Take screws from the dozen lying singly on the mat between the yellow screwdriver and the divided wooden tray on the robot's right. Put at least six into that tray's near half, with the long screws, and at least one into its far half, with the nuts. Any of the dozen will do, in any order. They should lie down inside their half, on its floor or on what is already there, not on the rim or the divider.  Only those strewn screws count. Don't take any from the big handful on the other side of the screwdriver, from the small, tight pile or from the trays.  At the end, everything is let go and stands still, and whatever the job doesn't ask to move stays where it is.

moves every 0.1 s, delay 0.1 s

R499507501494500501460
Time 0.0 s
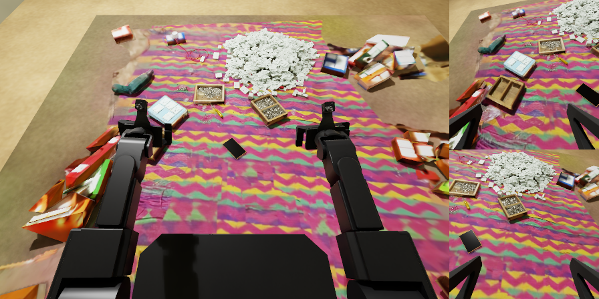C560 R572634347510556582599485498100e577606231 L438632349491555583599515501100e432606232

R498515501488501501460
R497516505487501502460
R496516509486501503462
R494520507484501503478
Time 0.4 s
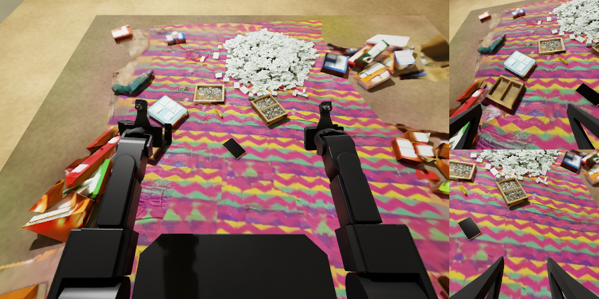C560 R573639346511570571599486499041e577606234 L438632349491555583599515501100e432606232

R492521506484501503493
R490522506484500504500
R490523506483500504500
R492522506483501503500
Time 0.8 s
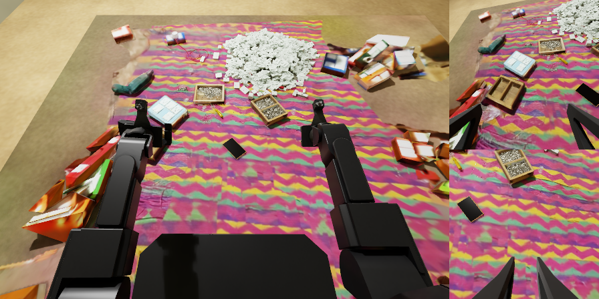C560 R572648347509585552599489500025e576604244 L438632349491555583599515501100e432606232

R491522505483500503500
R490523504483500504500
R491524504483501504500
R491524504482501503500
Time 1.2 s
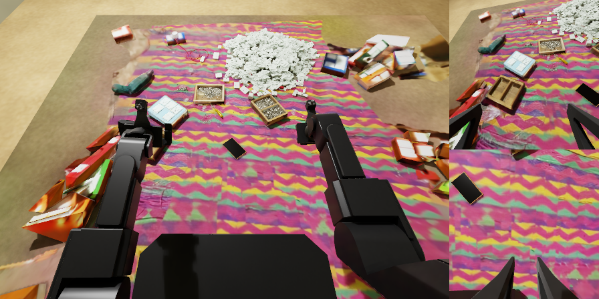C560 R570656348507595530600493500025e575601256 L438632349491555583599515501100e432606232

R491523503482501503500
R491523503482500503500
R491524501482500504500
R491525499481501503500
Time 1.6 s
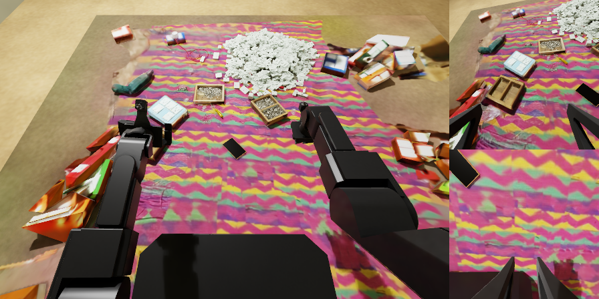C560 R569664350503600507600497500025e574593271 L438632349491555583599515501100e432606232

R492508497480501503500
R493503494485500502500
R496517498495500501500e496478531
R496523492497500500500e497495516 Le498512501
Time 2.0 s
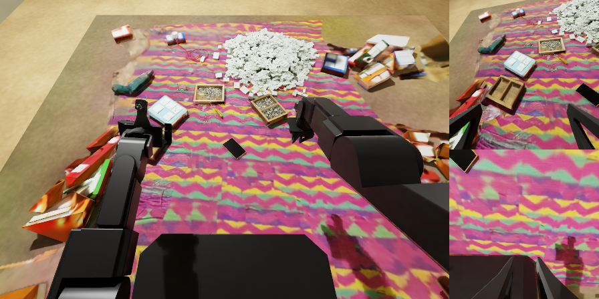C560 R567666352500600490600500499025e573580288 L438632348490555583599515501100e432606232

R496524485494500500500e497510505 Le498514501
R496519495e498517500 L500507500e499516501
R497518499e498517500 L499507500e499516500
R497519499e498517499 L499506501e499516501
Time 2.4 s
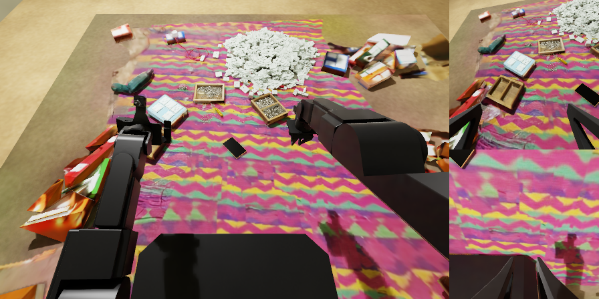C560 R566669351500599486600500498025e571577292 L438630351492555583599515500100e430607234

R497518499e498517499 L499506501e497515502
R497518499e498518499 L498507500e497515502
R497518499e498518499 L497506501e497515501
R497518499e498518499 L497506501e498515502
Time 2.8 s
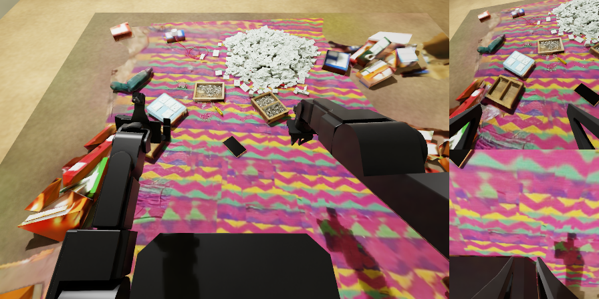C561 R568666345500599486600500499025e574574287 L440624343491555583599515501100e433605226

R497519499e498518499 L498505501e499515502
R497518499e498518499 L499505501e498515503
R497518499e498518498 L498504502e498515503
R497518499e498519498 L499505501e499515503
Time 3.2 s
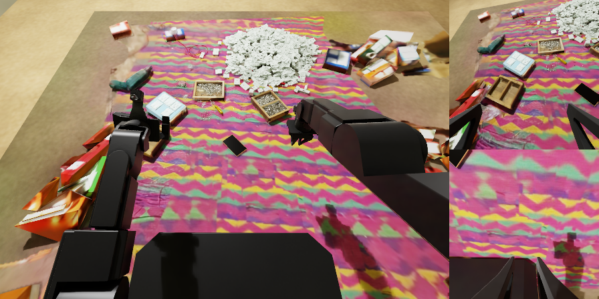C560 R568667350500599486600500499025e574575291 L440623348491555583599515500100e432606232

R497520499e498519498 L500505501e500516502
R497519498e498519498 L500505501e499515504
R497519497e498519498 L499505501e499515504
R497519498e499519498 L499506500e499515503
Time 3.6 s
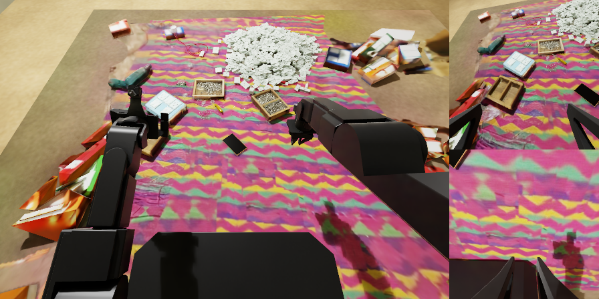C561 R568672348500599486600500499025e574580289 L440624346491555583599515501100e432610230

R497520497e498519498 L499506500e500516503
R497522496e498520497 L499505501e500516503
R498521495e499520497 L498505501e499515505
R497521495e498520497 L499505501e499515504
